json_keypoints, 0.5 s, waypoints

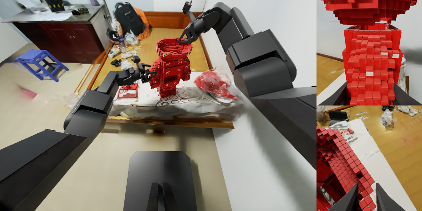R 776 -100 362, 36 61 -70, 88 -48 4, 23. L 677 47 247, 37 -93 1, -93 -37 0, 50. Base. Camera 217 23 622, 50 0 -86, 0 -100 0
{"right": {"points": [732.9, -173.6, 446.9, 757.5, -89.9, 361.7, 795.0, -110.3, 363.3]}, "left": {"points": [632.6, 158.6, 245.9, 644.2, 34.2, 246.9, 709.3, 60.0, 247.2]}, "base": [0.0, 0.0, 0.000]}

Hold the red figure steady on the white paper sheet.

{"right": {"points": [732.2, -172.0, 439.1, 766.5, -94.0, 354.0, 784.1, -103.6, 354.7]}, "left": {"points": [632.6, 158.8, 245.8, 648.2, 35.9, 246.9, 705.4, 58.6, 247.2]}}
